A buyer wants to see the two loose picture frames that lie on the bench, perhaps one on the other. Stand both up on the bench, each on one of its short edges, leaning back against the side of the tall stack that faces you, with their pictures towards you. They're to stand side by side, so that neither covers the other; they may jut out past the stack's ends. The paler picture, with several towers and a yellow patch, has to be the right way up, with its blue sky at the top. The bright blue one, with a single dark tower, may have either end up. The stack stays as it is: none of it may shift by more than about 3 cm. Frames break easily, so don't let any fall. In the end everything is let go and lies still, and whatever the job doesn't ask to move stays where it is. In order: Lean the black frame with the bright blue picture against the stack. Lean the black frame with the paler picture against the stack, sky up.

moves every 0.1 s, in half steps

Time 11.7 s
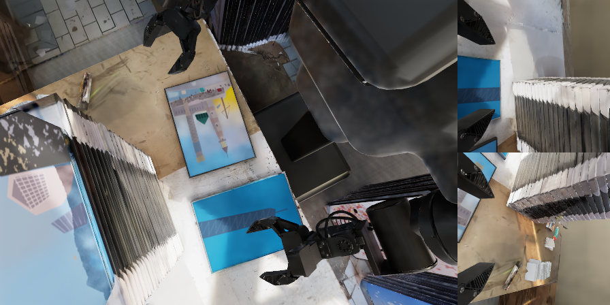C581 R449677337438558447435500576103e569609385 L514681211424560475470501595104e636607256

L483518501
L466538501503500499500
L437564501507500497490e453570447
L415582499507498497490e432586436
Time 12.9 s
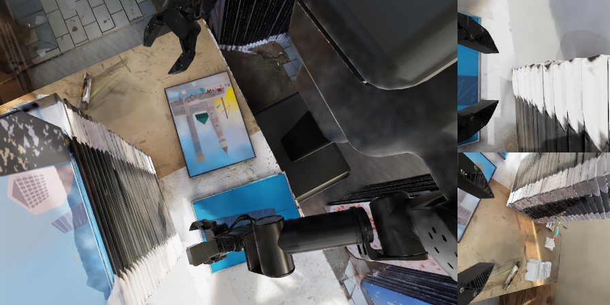C581 R449677337438558447435500576103e569609385 L473729210442580482469499595081e586640236

L469520492500500493500
L486504500e484500480
L496498499e499498483
L501500496
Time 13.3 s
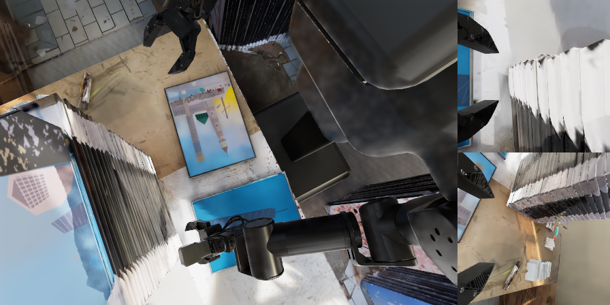C581 R449677337438558447435500576103e569609385 L471731210444581482469500595081e581640234

hold
hold
hold
hold
R516514505494508494491 L501520498
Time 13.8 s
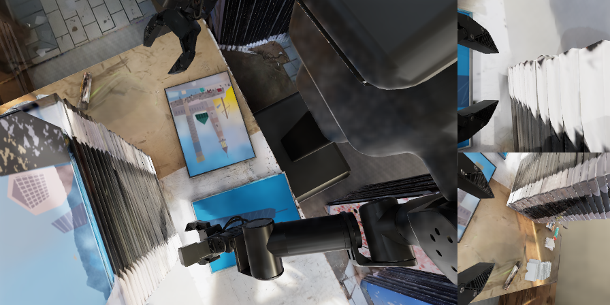C581 R450678338438558447436501576102e569609385 L470732210444581482469500595081e581640233

R531528511490514486491 L503540499500498500500
R554546519485524476476e523472501 L515540503
R566556524479532470480e527464503 L519528510e510498485
R579564526480534468471 L536514514e534494482
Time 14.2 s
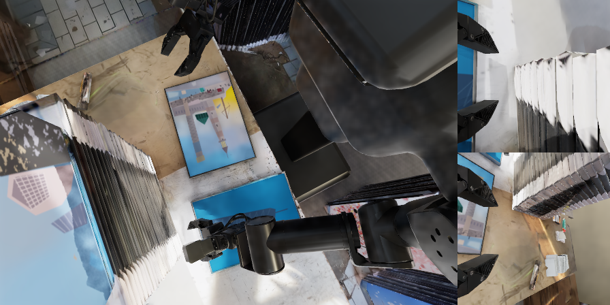C581 R460686341439562451453521586078e574605383 L473737211444581481468499595081e581640233

R576560526482536469480 L556508513
R573556524482538469472e530474484 L562506519
R567554525484540470481e518470505 L567508522
R573556524487538470473 L548500515
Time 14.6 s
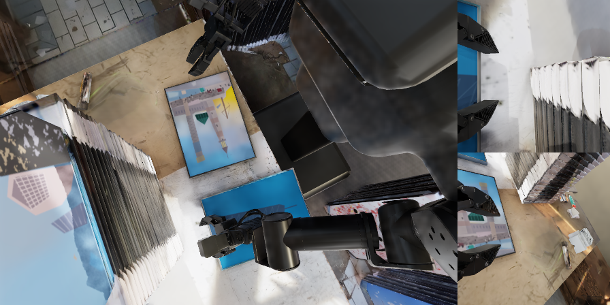C581 R473697346440569460486540590047e580600380 L483737214444581481468500595081e590639232

R572554521487538470481 L526490508e527492484
R571552520487538470473e509478508 L506464513502500501493e522492481
R568552521488538471481e505480511 L497442519502502501493
R568550521488538471477 L476446561506506502466
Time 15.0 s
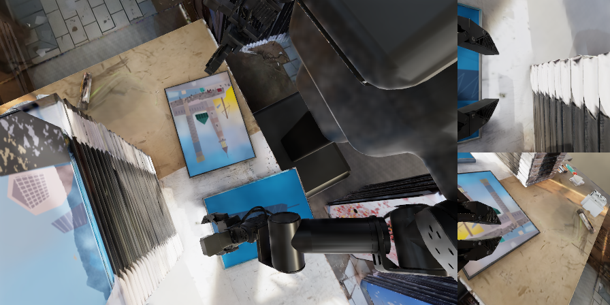C581 R487708351445578469521549585017e582597380 L483729218444581483469499595073e594637231

R567550518488540471485 L460458593509508501469
R562550519491542470487e501494503 L446476622516512501460
R558548517491540470495e497498508 L433482626519514503473
R556546513490538472500 L432486625521514502465
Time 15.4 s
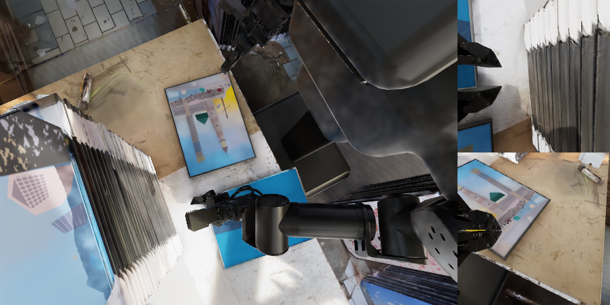C581 R499718355455587479556546569000e583596379 L473725241443582497477488597029e587639236

R551548514492540473500 L433488626521514502476e436510510
R538546511490542475500e491516499 L432500618517512504482e431508507
R530544505490540475500e486520503 L433512605512512503492
R519534503493530481500 L448514583511508502492
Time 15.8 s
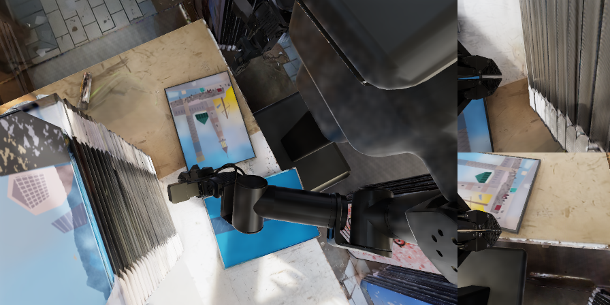C581 R507727357467593484581537546000e582599378 L461727264442581511485476596002e575641239

R508524498495522489500 L459508559506506502500
R503514499497512493500e489508509 L480506527e470498495
R498504499e489502517 L491498511e486498488
L499500494
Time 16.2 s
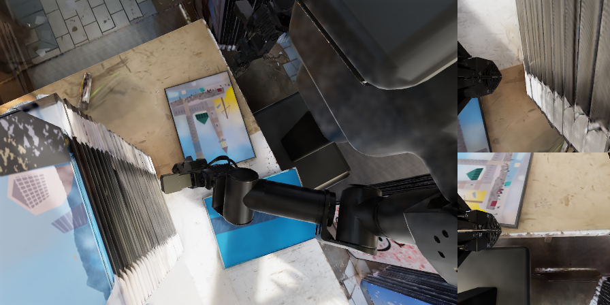C581 R508729357469594485586534539000e580601379 L457727270442580514487474596000e569641240

hold
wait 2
R496512509497510498500 L503514495
R494524520494520498500 L507526493
R491532518496514499500 L511534495
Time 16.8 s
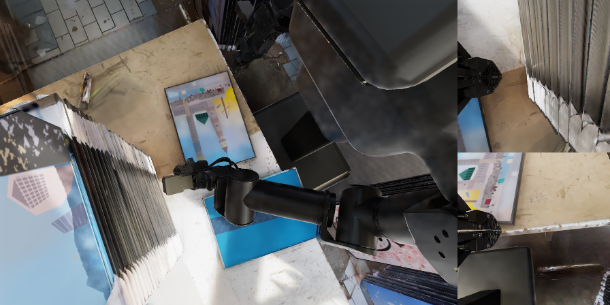C581 R507732359469594485589534531000e579603379 L458731269442580514487474596000e569641239

R492534504e466518530 L507534500e486498481
R486524496e461514541 L509526504e488498478
R487516491 L511516498
R478508497 L526508498501500498500
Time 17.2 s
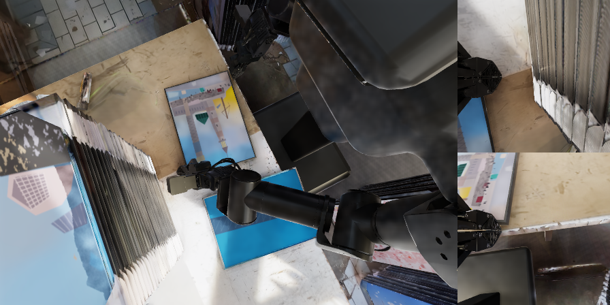C581 R505736359469594485589534530000e573606384 L460735269442580514487474596000e568640236

R467504510502498501500e465508535 L539504495505498496500
R457502517e453506546 L560504489507498493500e544498467
R452500519502494501500 L569504486507498493500e550496461
R442500519 L586508485508498491500
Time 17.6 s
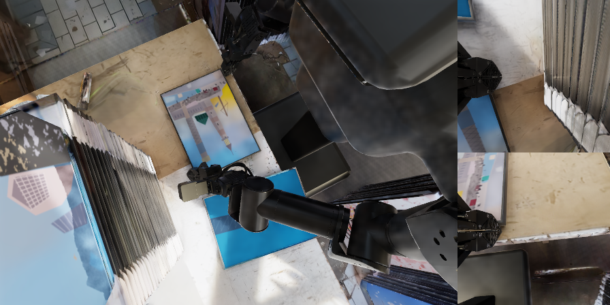C581 R497737363470594485589533531000e566607390 L470734267444581517485470594000e577640231

R429498520502496501500 L599508491509496489500
R420498512501494503500 L605510497510496488500
R420498505501494503500e447522518 L607508506512496486500
R421498496 L604506513510494488500
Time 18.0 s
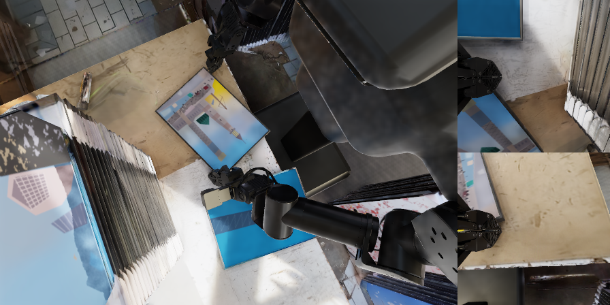C581 R483737365470594485588533534000e557612393 L489735266449584521479464591000e591637227

R421498489502496504500 L602506520510494488500
R423500478 L603506530513494487500
R425500472501496503500 L598506533512494489500
R424498462501494503500 L593506540510494488500
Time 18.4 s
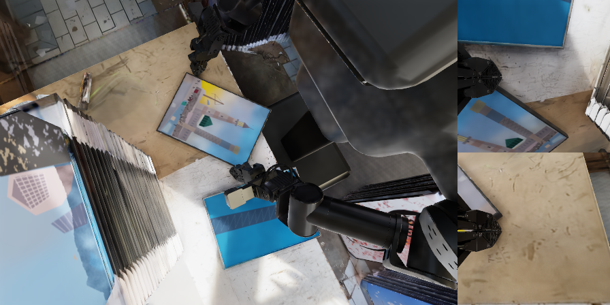C581 R469737361470594486587533537000e548618392 L508736272455585526472459587000e603634228

R426498456 L591504548512494486500
R432498448501496503500 L581502556513494487500
R437498444 L575504557512494489500
R442498435499496502500 L568502564510492488500e536488543
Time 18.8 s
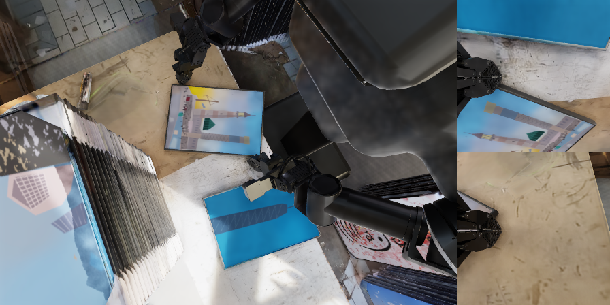C581 R456737352470594486585534540000e540624388 L523736281461587530465455582000e611631231

R446498429499494502500 L562500572512492486500e532488550
R453498426 L552500577513492487500
R460498426501496503500 L546502571512492489500
R472498434 L533500563509492489500
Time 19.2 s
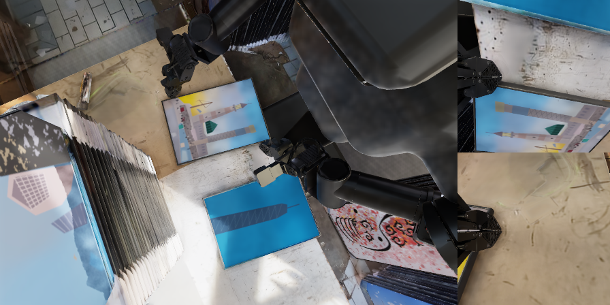C581 R448737339469594486584534543000e533630381 L533737294466588534456453577000e615629239

R479498441 L526498555508494491500
R486500460500498500500 L512498539506496494500
R491500470 L510500528503498495500
R492478494 L507480507
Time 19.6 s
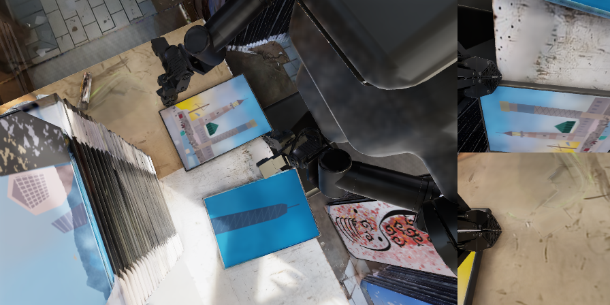C581 R446736332469594486583534544000e532632378 L535736301469588536453453574000e616628243

R492456509 L509460494
R522444522491500518514 L517452478509486504500
R557444523482500534506 L527452470518474509500
R618470532483500529516 L553466453522464510514
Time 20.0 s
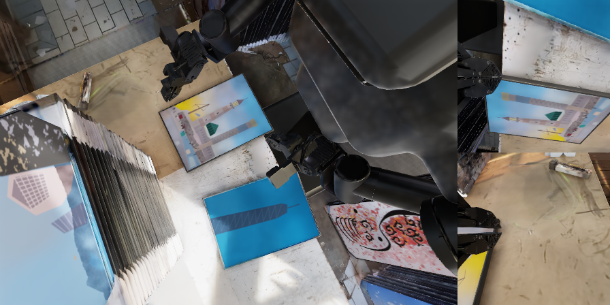C581 R450724333453585477575552540007e544625384 L537726296458582539447443562001e625621240

R642482529482502527512 L567476441525458509513
R653492529485502523523 L585490426522454507527
R653496527485502519517 L592496422519452508520
R651500525488502514524e564432511 L597504415515450510530
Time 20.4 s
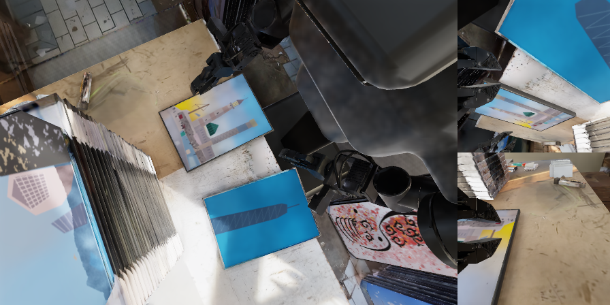C581 R477720337437570467563571531031e565610388 L549722280437570534437428531027e636608239

R650504523490504512517e549442509 L596510410512448510522
R651506518491502511524 L593522406506448509532
R649508517492502509517 L586528403502448511523
R645514517493502510525 L573532407498448513523
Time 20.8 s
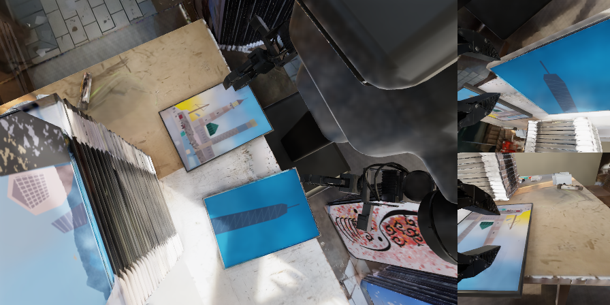C581 R505720341429560463555580524057e573603386 L566725260421560510440420503061e639604246

R643522515494502508518e516502479 L567536410496446514514e475532560
R630540509496500509512e497534472 L547532425495450516508
R614556498498496511500 L534530438493452514500
R570558491498498513500 L516520461495464511500
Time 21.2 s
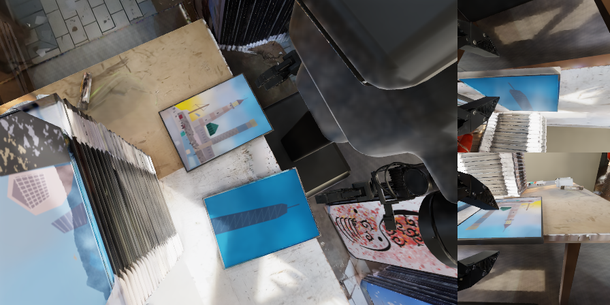C581 R530727343424552461547585522072e574609379 L576731246417551479451414487071e633611256

R538552489498498513500 L506514480497476508500
R509532489500500507500e470550466 L499506490498488503500
R499514494 L498504499
R498498492 Le498504492
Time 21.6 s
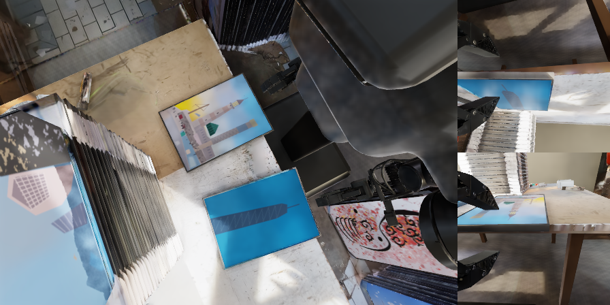C581 R533733342422549461544587522072e570617372 L576732244418549472454413484071e630614259

Le499504490
hold
hold
hold
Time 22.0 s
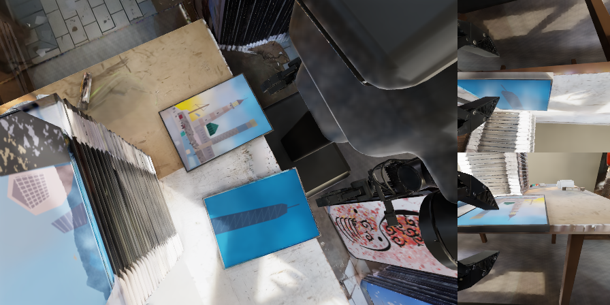C581 R533733342422549461544587522072e570617372 L576732244418549472453413485071e630615258

hold
hold
hold
hold
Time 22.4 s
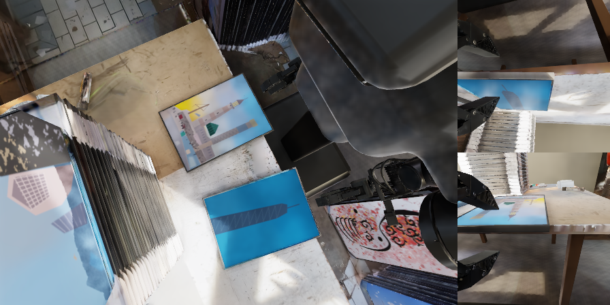C581 R533732342422549461544587522072e570617372 L576732244417549472454413484071e629615258

hold
R488508482 L483506501499500502496
R476514467 L468512505
R463518454497498501489 L455516504502498501488
R459518454497498501489 L453518502502498501490
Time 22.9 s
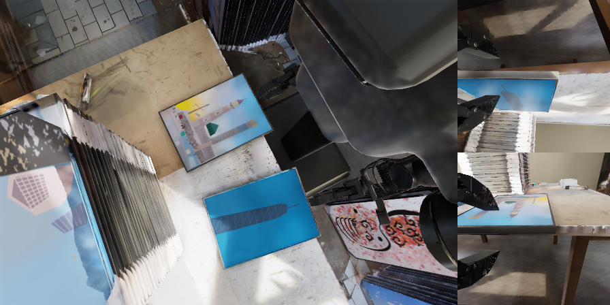C581 R528735336422549460544587522067e568620371 L570735244417548471454413484064e627617258

R458514462499500502486 L454512496500500500488e487518484
R458508470500500500491e474516507 L459510492500500500492e493512478
R461504476500500500493e473512516 L464504493500504500493
R465500472 L469502492500502500495
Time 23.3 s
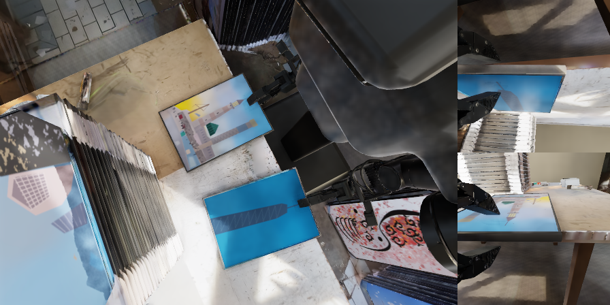C581 R521737331422549461544587522055e565622371 L562736243418549471454413484054e625620256

R481502482 L483500493
R488502492 L494502498
R495500497500500500460 L499500502500500500460
R497498498500500500460e486504514 L499496502500500500460e505500482
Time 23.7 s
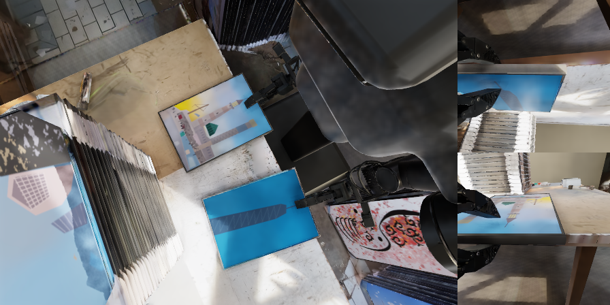C581 R519737330422548461543588522040e564623371 L561736242417548471454412484038e625620255

R498498499500500500460e486504514 L499496502500500500460e505500482
R499500494500498500465 L498500503500502500467
R501502496498500499465 L499500502500500500467
R499502497498500499465 L499500502500500500467
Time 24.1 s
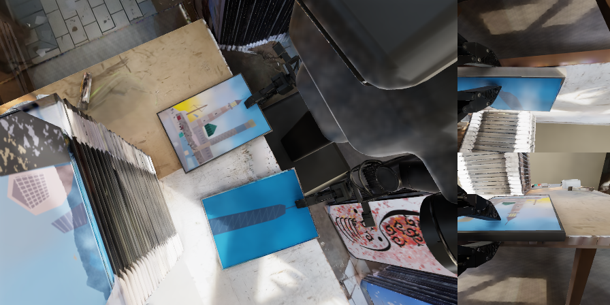C581 R519736330422548460543588522036e562623373 L561736242417548471454412484034e626620253

hold
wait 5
R502480501 L500478500
R502458501 L498454499
R502422501 L497418498
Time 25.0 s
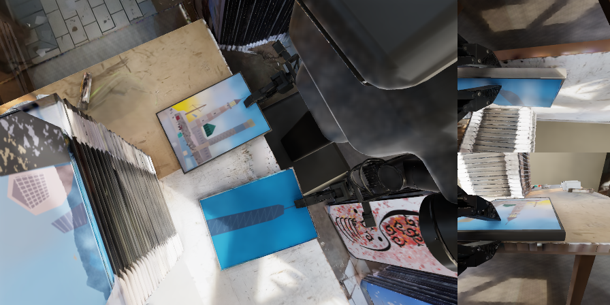C581 R518731329422548460543587522033e564618378 L559729242417548471455412484030e630615253

R500402500500500500467 L502398497500500500470
R500380500500500500469 L499380497501500498472
R500370500500500500472 L493372496501500498474
R497366505500494500475 L490374479500506500477
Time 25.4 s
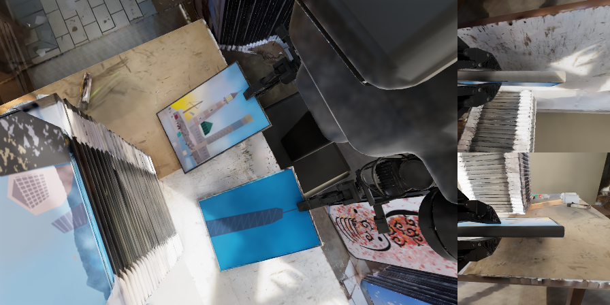C581 R516707329423549460543587522022e566602393 L555705240417548472455412484021e642597247

R492368509501488498478 L488382463500512500479
R465382520509470494481 L490408424496528499481
R442392526514454490483 L489426397494542498482
R410392520516448494483 L482440385489554491482e474410318
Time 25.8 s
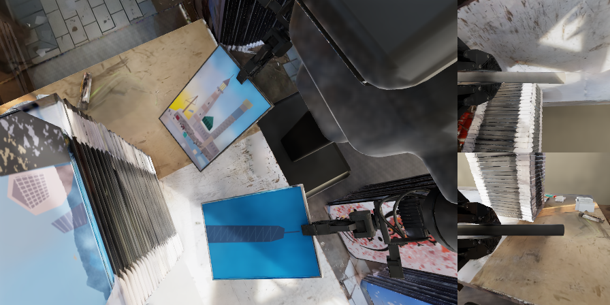C581 R508686334438559448543581541018e547582412 L553688223414550488451413495018e645580224

R407400506518446490483 L477444396490560486482e445400322
R424424514521456494490e266404520 L477450415491562485490
R462446475509464497490e342438489 L487474462494538491490
R467450471514460490490 L490476472495538489490
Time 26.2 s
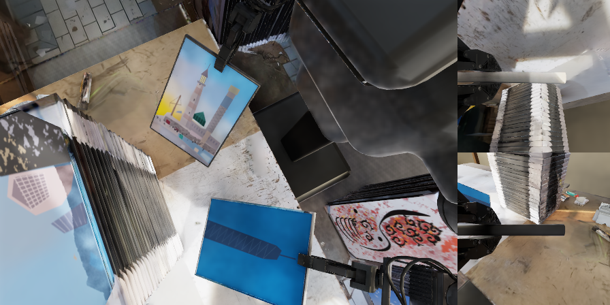C581 R495674334458569441533572561018e511564418 L549680209420557516445418518018e635565198

R458442465517448492490 L482468466494550484490
R437434480526436500490e553358489 L463458451488558485490
R431428474529426507490e530392484 L463460469488560485490
R434428466528422512490e502434487 L458460477488560490490
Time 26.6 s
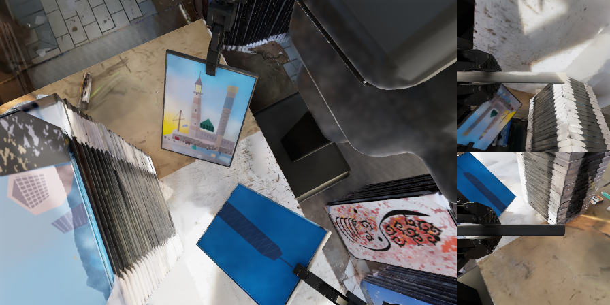C581 R489666329484579440511561578018e514548417 L544674204440568542449427545018e627559189

R440432456523426515490e477478492 L449460486488558492490
R442440450515434517490 L447462494488558492490
R450450445513440516490 L442458500488560492490
R454456446513442516490 L439458505486558496490
